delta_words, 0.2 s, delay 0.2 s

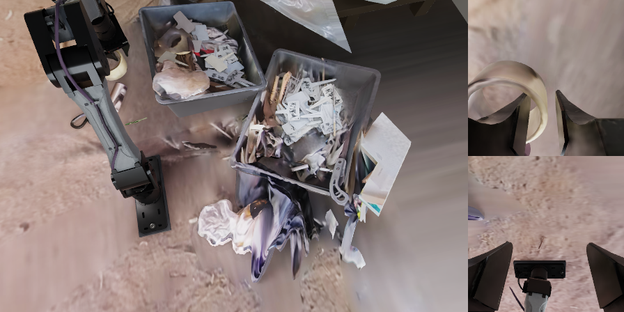R 136 473 -240, 44 89 10, 20 2 -98, 87. L -379 743 633, -15 92 35, 90 -3 45, 29. Camera 772, -3 93 36, 100 3 0

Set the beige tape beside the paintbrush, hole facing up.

R right 0 L right 3 up 37 near 7 tipaway 0 open 1
